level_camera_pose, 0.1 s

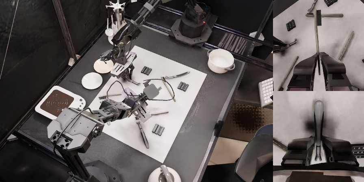R -33 972 728, 16 98 -10, 53 0 85, 10. L 28 928 575, 31 75 59, 60 33 -73, 2. Camera 989, 0 83 56, 100 0 0
R492743432516598490553500585010 L507732394531575559560533427002

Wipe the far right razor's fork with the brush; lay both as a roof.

R492743432516598489553501585000 L507732394531575559560533427000
